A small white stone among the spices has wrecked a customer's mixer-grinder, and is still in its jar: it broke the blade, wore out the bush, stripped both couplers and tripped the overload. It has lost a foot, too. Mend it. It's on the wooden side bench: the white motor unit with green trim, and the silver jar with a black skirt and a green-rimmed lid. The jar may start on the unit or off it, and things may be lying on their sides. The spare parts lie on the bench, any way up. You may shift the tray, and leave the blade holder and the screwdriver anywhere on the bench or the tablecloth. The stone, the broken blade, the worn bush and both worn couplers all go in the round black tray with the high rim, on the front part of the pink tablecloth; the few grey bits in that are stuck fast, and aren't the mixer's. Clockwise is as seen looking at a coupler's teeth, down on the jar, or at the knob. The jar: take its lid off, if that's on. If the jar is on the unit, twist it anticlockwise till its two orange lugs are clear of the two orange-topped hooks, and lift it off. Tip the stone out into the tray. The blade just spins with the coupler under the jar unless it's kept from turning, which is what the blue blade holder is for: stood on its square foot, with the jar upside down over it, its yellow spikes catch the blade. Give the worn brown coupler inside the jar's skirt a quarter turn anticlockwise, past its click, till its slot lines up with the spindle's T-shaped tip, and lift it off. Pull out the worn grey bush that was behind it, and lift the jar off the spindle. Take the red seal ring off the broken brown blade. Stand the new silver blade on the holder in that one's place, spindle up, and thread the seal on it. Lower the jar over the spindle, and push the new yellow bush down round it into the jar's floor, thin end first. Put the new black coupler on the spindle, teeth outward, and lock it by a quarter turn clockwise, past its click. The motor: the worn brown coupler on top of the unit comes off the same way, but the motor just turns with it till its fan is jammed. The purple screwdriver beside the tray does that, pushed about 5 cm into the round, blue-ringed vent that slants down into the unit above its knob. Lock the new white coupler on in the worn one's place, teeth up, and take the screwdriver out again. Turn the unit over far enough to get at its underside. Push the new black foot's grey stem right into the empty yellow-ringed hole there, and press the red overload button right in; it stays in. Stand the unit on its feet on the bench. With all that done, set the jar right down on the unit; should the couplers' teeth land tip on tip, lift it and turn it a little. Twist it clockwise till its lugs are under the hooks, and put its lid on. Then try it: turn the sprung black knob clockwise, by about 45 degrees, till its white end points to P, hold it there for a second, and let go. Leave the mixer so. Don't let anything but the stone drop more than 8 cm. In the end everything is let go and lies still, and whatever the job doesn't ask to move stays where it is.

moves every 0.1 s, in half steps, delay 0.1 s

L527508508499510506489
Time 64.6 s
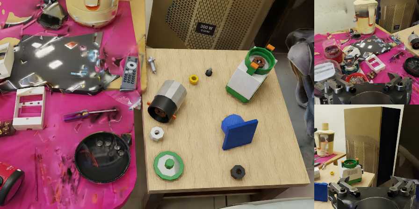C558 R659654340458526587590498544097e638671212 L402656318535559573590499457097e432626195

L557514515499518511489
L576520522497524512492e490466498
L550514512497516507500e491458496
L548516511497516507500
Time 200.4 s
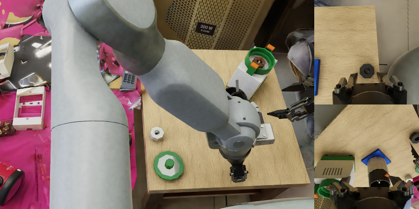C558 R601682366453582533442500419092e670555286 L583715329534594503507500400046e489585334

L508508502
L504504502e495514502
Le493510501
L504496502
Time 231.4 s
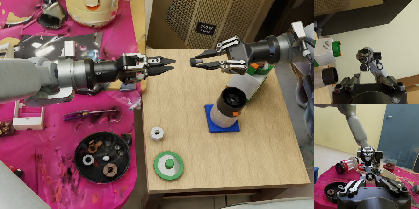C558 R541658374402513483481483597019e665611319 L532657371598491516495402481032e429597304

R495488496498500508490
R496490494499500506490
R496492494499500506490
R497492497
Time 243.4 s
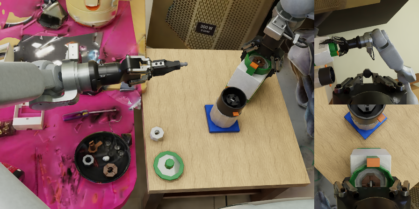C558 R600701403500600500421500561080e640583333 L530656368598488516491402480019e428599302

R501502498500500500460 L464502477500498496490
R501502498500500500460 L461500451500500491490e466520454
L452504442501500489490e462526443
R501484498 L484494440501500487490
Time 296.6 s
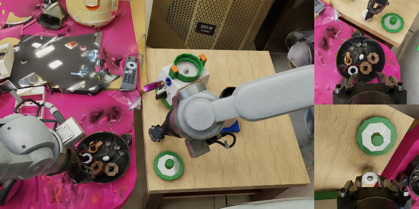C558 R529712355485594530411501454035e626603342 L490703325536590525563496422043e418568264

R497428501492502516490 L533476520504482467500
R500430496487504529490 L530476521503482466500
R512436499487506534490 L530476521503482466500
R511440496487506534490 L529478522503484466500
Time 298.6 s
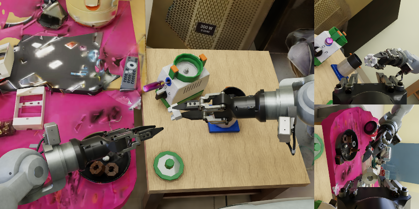C558 R534673349409539510460408500035e678609302 L526678341591503542527418449043e419641235

R505496498490508517490 L516488512495500478500
R507502499488508516490e501494498 L516490512497502479500
R506502501492506512490e497488505 L510496511496500485500
R506506496490508517490 L503500508496500494500
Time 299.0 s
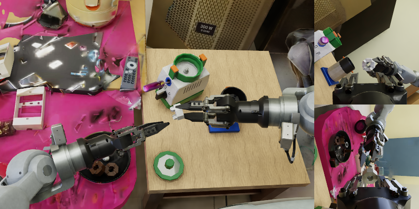C558 R535671349405529512472404508035e679610301 L529675343591492541515414450043e423648236

R505502494484510526490
R509510495480512528490
R509512500482514529490e486510520
R508518497484512526490e481504531
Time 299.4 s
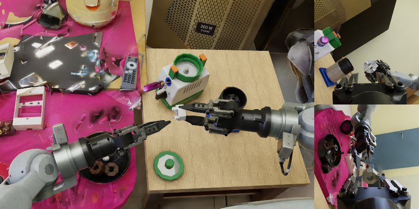C558 R536670348402508519496402521035e678613302 L529675343591492541514414451043e423649236

R504524491487508518490
R504520495490508517490
R502512496492506512490
R500510500e485490524
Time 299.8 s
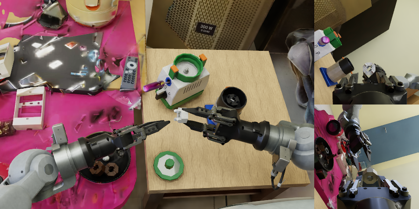C558 R537673347403499523507404527035e676614305 L529675343591492541514414451043e423649236

Re487482523
R499506497
R501504498
hold
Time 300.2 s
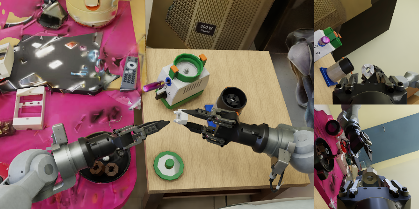C558 R537673347403499524507404527035e674613307 L529675343591492541514414451043e424650236

hold
L517496506
L531494510
L536492508
L527494504
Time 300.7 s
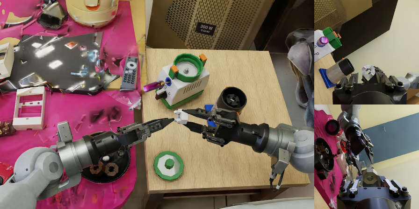C558 R537673347403499524507404527035e674613307 L534674345591492541514414452043e425652237

L522496504
L520496505
L518496504
L514498502
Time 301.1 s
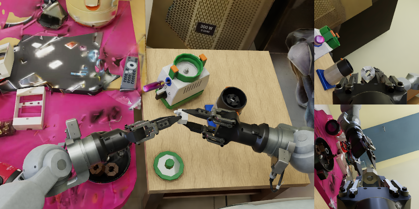C558 R537673347403499524507404527035e674613307 L536674347591492541514414452043e427655238

L515498500
L514498502
L514498502
L511498501
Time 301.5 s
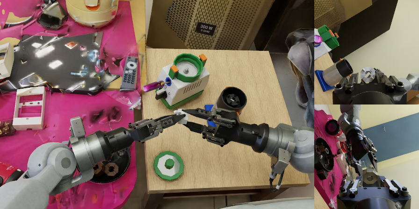C558 R537673347403499524507404527035e674613308 L539674348591492541514414452043e428657239

L507500499
L505500498
L503500497
L503500497
L503500497
L503500497
L503500497
L503500497
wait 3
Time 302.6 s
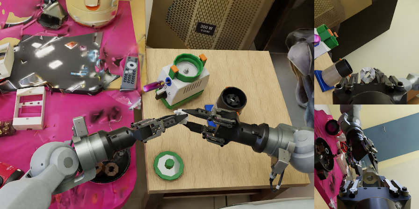C558 R537673347403499524507404527035e674613308 L540674347591492541514414451043e428657239

hold
L498500499
L495500497
L496500498
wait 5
L497498501500498500460
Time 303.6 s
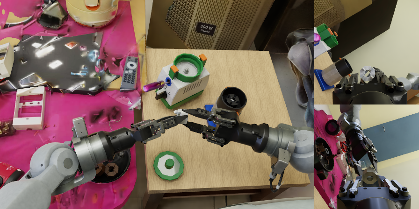C558 R537673347403499524507404527035e674613308 L539674347591492541514414452043e428657239

L497498501500498500460
L497498501500500500466
L499498502500500500466
L499500502500500500466
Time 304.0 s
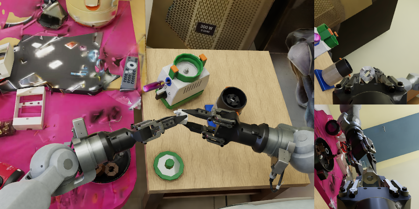C558 R537673347403499524508404527035e674613308 L539674347591492541514414452035e428657239

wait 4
R500500500500500500514
R500500500500500500512
R500500500500500500510
hold
hold
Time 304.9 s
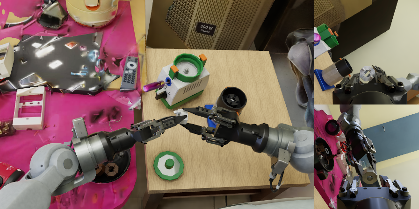C558 R537673347403499524508404527045e675613307 L539674347591492541514414452035e428657239

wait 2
R525502494
R552502487
R572504496501500494500
R576502507502500490500e532458451
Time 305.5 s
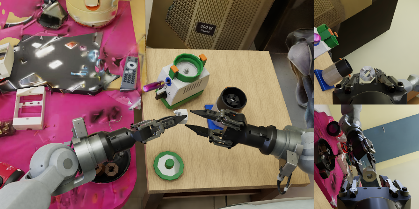C558 R546673346403501522505404527045e679610301 L539674347591492541514414452035e428656239

R559500512504502491500e520464465
R559506512503500488500 L490498502499498506490
R566506515503498484500 L483496503496494514490
R569502527506500483500 L484492501496494514490
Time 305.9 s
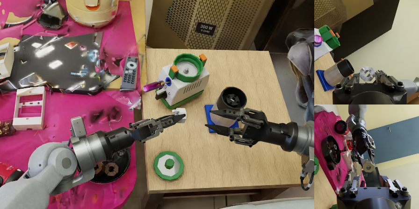C558 R557673348403508521497403524045e683605293 L537674348590497544520414454035e426654239

R569500527506500483500 L499488506496496518490e475464506
R573500527506498483500 L505488518494494523490e477468516
R570500526507500485500 L513482515494494522490
R569502527507500485500 L515486516494494522490
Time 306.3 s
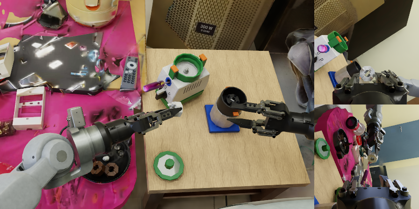C558 R570673352404518520486403520045e687602282 L536673352587512549535416459035e422649241

R572500526506498483500 L512486521494494523490
R570498530508498484500 L512484521494494522490
R568496529508498484500 L514486522494494522490e494494541
R572498526506498483500 L515490525494494522490e496496551
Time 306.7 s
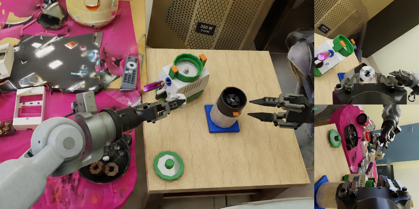C558 R584674357406530518472405516045e689601275 L537671359579531553553422467035e422649248

R568496529507498485500 L515496520494496522490
R540498518548486482500 L517500525492496527490
R514514498585470478500 L520500533490494531490
R500506491600462480500 L524494538489492533490e526510611
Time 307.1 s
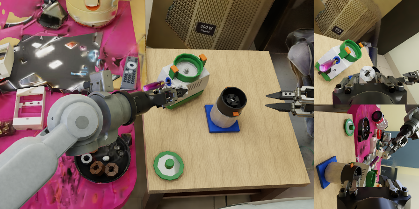C558 R591674360408535519461413470045e689600273 L539672366567550555570433476035e426651263

R497496497599460482500 L524500540489492534490e531496624
R500496500599462482500 L521502541489494534490
R502500501600462480500 L518506541487494534490
R500500500600462480500 L516508542487492534490
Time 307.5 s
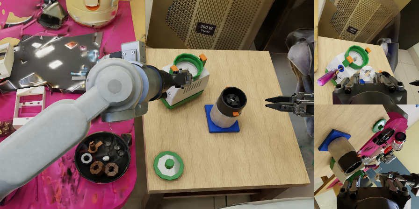C558 R591673359408534519467457416045e689601273 L541672374551568553584448485035e434651285

R500500500600464480500 L517510543488492536490e553452624
R500500500556480488500 L516514542486494535490e553432619
R500498500514496498500 L509518544485492537490
L505522542485492537490
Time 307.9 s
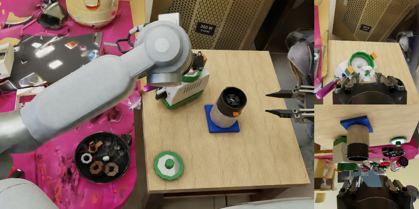C558 R591673360408535519480500402045e689601273 L544673384526584548596473495035e448639310

L509522537486492535490e565416589
L505526537484492535490e551372585
L498528539485492537490
L490520526491492524490
